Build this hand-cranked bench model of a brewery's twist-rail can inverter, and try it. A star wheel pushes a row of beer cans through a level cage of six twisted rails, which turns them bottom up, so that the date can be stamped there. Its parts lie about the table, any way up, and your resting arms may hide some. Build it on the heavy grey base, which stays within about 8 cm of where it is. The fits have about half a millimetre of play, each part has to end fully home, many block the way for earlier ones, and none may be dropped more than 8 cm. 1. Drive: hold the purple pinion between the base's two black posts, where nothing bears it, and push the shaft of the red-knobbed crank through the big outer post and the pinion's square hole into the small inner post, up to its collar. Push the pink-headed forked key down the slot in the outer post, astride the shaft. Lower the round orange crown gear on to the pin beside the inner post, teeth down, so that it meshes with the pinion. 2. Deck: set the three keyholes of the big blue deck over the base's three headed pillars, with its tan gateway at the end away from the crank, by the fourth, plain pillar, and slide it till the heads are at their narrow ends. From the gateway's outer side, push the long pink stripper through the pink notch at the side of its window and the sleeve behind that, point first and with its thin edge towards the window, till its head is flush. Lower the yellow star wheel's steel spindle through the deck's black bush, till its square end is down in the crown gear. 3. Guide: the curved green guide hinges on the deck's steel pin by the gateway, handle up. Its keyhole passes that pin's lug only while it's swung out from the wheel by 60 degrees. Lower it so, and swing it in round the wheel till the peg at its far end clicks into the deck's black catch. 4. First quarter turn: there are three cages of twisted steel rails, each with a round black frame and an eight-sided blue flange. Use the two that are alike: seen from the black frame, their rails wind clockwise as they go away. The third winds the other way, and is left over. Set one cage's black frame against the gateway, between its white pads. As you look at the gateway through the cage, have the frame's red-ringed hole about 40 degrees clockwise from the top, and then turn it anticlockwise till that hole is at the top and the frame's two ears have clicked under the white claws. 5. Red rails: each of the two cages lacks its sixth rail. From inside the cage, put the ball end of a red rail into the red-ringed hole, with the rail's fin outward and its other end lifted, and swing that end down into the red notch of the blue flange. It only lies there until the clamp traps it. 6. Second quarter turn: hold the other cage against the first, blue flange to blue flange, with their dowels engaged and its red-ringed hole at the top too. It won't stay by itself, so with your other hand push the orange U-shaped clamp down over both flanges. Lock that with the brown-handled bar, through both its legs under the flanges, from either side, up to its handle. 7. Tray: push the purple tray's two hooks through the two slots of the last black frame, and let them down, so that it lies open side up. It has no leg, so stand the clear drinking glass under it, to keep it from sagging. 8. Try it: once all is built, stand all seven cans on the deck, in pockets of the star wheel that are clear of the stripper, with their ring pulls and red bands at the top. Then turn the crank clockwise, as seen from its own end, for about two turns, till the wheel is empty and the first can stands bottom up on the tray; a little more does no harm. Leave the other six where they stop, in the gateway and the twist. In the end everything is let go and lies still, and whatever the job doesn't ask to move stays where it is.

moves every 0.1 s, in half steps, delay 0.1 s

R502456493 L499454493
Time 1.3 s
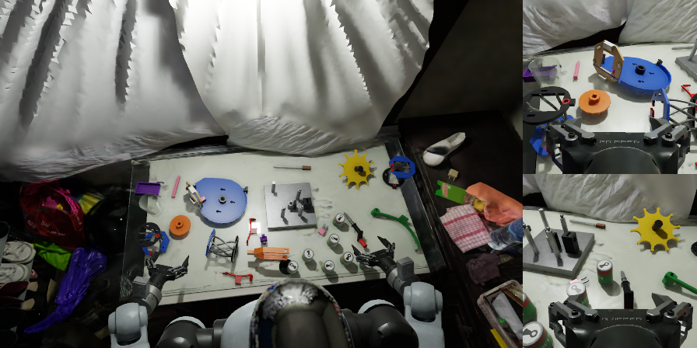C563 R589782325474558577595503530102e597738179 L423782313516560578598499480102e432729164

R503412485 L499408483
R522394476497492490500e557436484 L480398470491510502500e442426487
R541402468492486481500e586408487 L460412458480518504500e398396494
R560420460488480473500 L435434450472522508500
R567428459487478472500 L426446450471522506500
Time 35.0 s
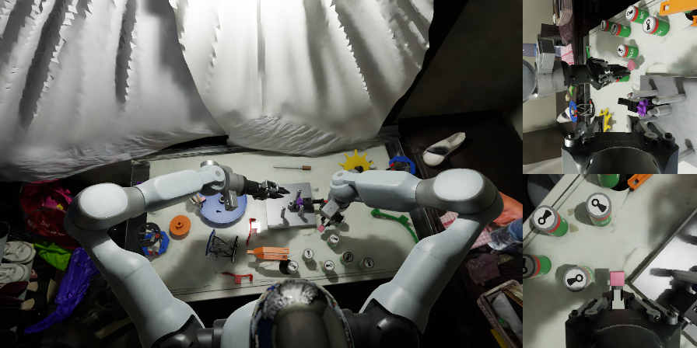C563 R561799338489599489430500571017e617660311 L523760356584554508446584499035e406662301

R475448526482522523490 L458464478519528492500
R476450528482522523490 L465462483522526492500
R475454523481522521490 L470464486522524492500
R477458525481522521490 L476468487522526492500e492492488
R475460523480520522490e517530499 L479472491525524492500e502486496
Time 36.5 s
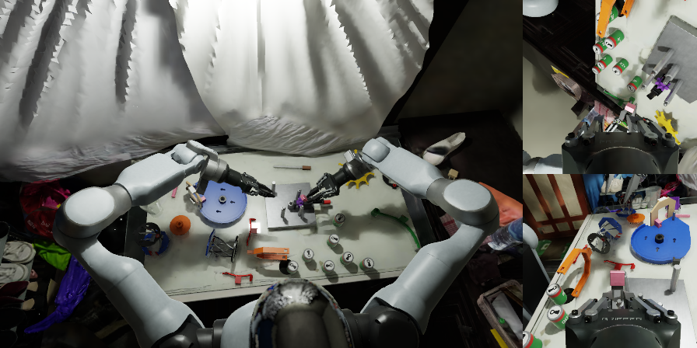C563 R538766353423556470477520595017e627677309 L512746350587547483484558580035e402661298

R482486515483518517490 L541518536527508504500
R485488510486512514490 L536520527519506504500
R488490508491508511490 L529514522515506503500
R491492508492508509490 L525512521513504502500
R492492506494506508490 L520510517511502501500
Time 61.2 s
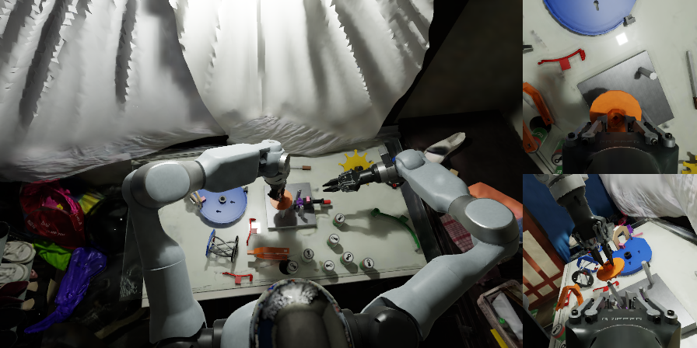C563 R553757362408539491509543590025e637681298 L518773358518598499539494592026e442649313

L533510514494504500490e515542524
L526506515497504500490e502544521
L520506512
L516504510497500500490
L514502507
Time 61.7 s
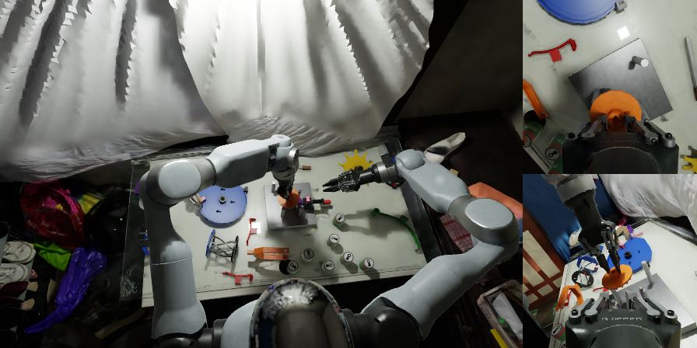C563 R553757362408539491509543590025e637681298 L525775361518598495541497591026e446656317

L511502507498502501490e498530513
L511502504e493536514
L514504504496502498490
L511502507
L504500507
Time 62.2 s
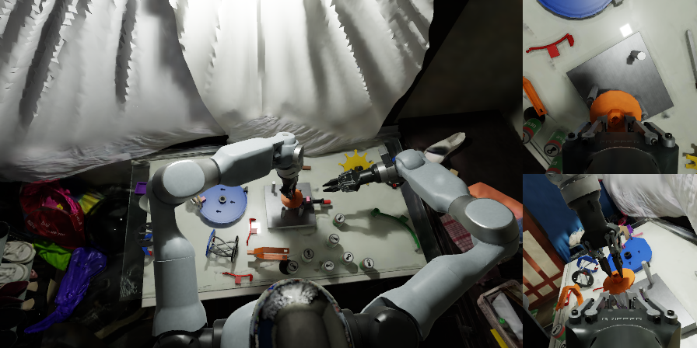C563 R553757362408539491509543590025e637681298 L528776361518598492543500590026e447662320

Le494510502
Le494510502
hold
hold
hold
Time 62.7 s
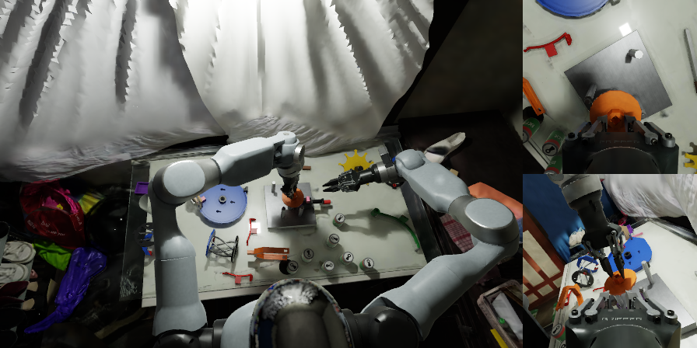C563 R553757362408539491509543590025e637681298 L529776362518598492543500590026e447664320

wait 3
L500506500500510500490
L501510502500518500490
L500510503500512500490
L497510503499512498490e494528508
L497512503499520498490e494534508
L503510500499512498490
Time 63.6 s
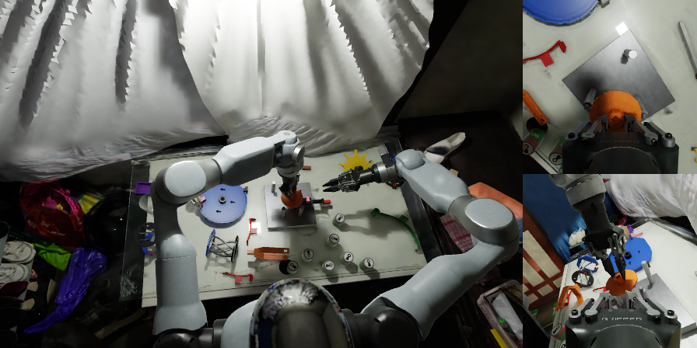C563 R553757362408539491509543590025e637681298 L528778362517598490555500584026e448666321

L504502502
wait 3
L501500502
L504500502
L503500500
Le494512502
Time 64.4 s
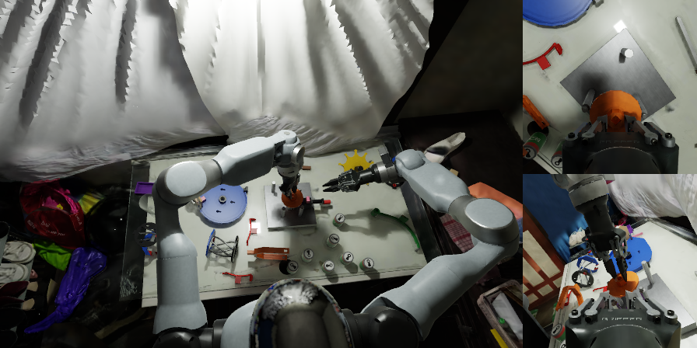C563 R553757362408539491509543590025e637681298 L529779363517598489557500582026e448668322

Le494512502
hold
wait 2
L497500500
L496500498
hold
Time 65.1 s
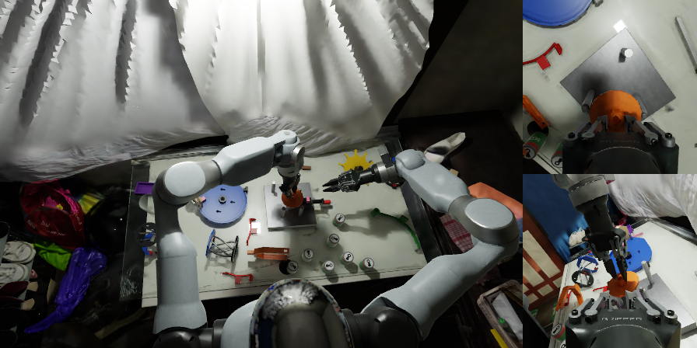C563 R553757362408539491509543590025e637681298 L529779363517598489557500582026e447670322

Le496510501
Le496510501
hold
hold
hold
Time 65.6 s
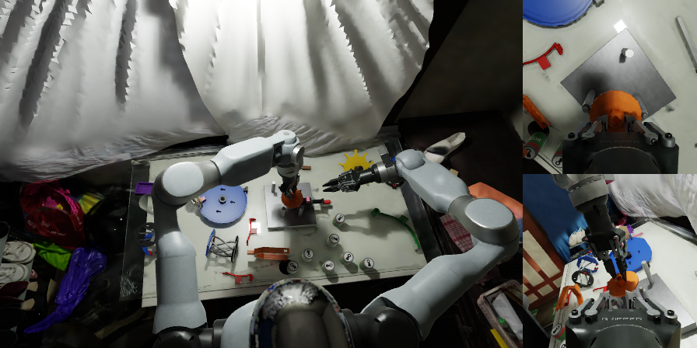C563 R553757362408539491509543590025e637681298 L528779362517598489557500582026e446671322

L502502499
L502506499
L503508500
L501510502
L501512502e494526505
L498514501e493530504
L502512499
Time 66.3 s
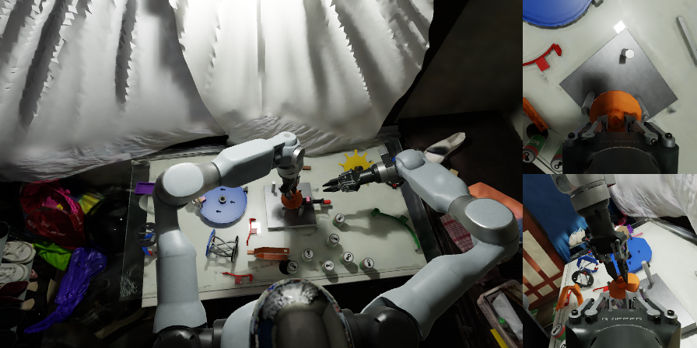C563 R553757362408539491509543590025e637681298 L528781362516598489558500582026e446674323

L501510502
L501512502
L500512500
L500512500
L500514500e500518503
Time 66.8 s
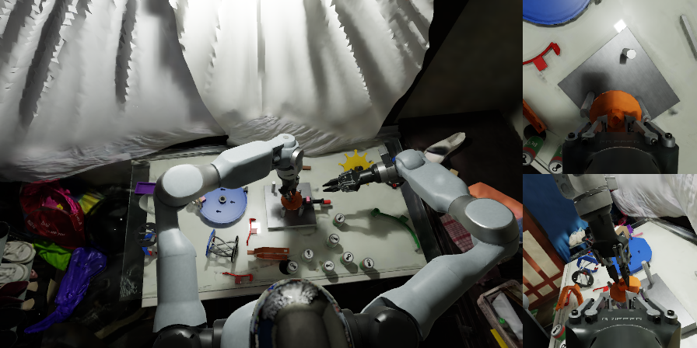C563 R553757362408539491509543590025e637681298 L528784362517598489557500582026e445677323

L500514500e500520503
L502512499
L502512499
L500512500
L500514500
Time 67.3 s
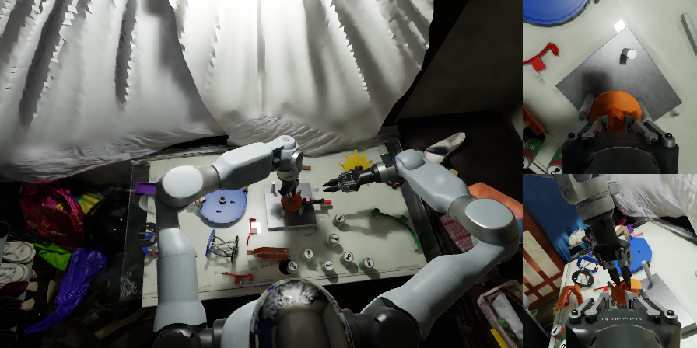C563 R553757362408539491509543590025e637681298 L528786362517598489557500582026e445679323

L500500500
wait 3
L499502498501506502490
L497504497501512504490
L497504500501516504490
L497502503501516502490
L498502504500502500490
L501502504498490501490
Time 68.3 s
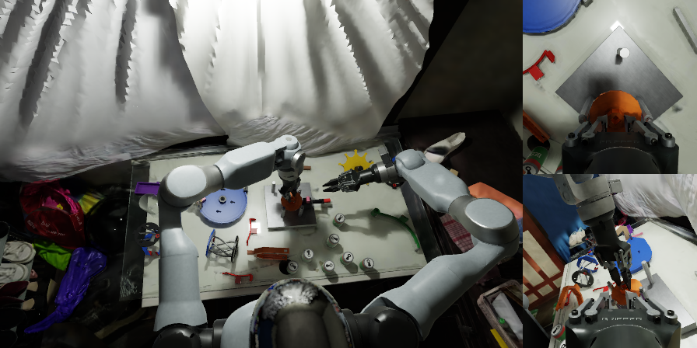C563 R553757362408539491509543590025e637681298 L528786363514598488565500576026e447679324

L503502503500486500490
L503502500500484500490
L503502497500486500490
L502502496502486499490
L500500494502486499490
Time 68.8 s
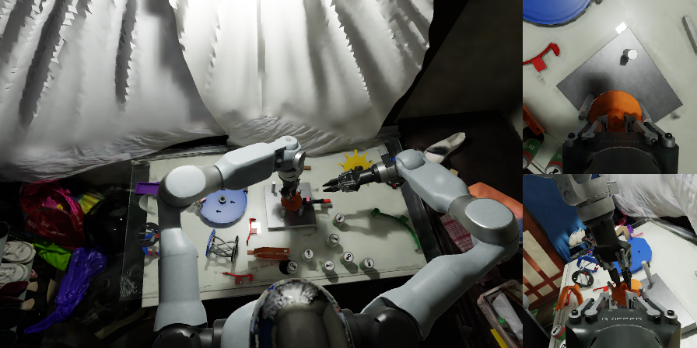C563 R553757362408539491509543590025e637681298 L529787362515598490554500584026e446679323

L498500494500486500490
L497498497499498498490
L496498498499510498490
L499500498498514501490
L500500500498514501490
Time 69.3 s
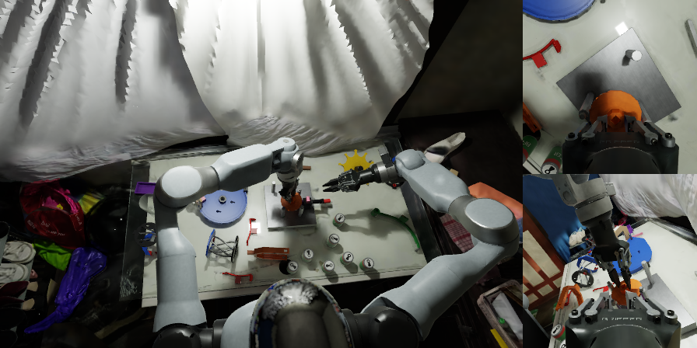C563 R553757362408539491509543590025e637681298 L528786362516598491553499585026e444679323

L500500500498510501490
hold
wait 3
L500506500
L500512500
L499514498
